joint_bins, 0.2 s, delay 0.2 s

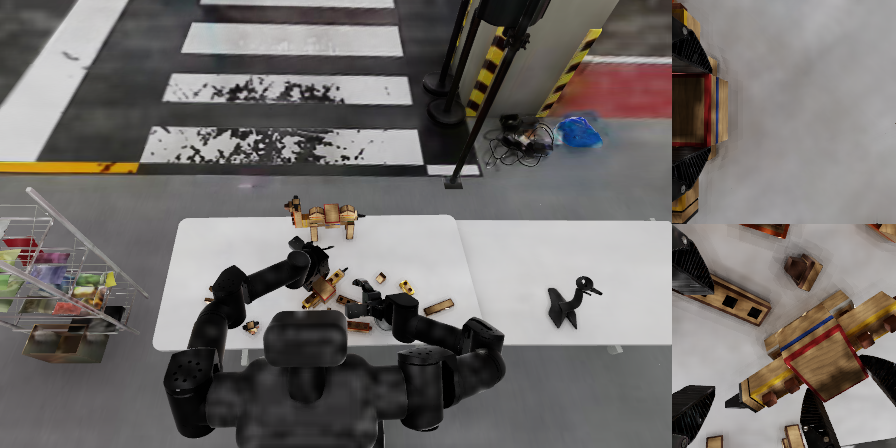R joints -32 -55 76 -106 8 27 8, 425 -157 76, 54 37 -75, 81 1 59, 79. L joints -63 7 -89 -58 154 -8 70, 475 -7 87, 2 0 -100, 67 -74 1, 63. Camera -94 -38 1429, 53 -4 -85, -4 -100 2

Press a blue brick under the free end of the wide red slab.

128 128 128 128 128 128 128 211 128 128 128 129 128 129 128 127
